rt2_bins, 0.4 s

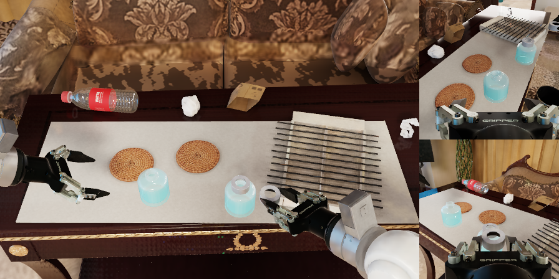R 571 -105 134, 73 54 -42, 60 -80 1, 39. L 633 243 121, 36 -71 -60, -89 -45 0, 99. Camera 8 -3 886, 69 2 -72, 1 -100 -2

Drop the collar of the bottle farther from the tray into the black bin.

0 110 86 129 129 128 123 185 128 128 128 128 128 128 12
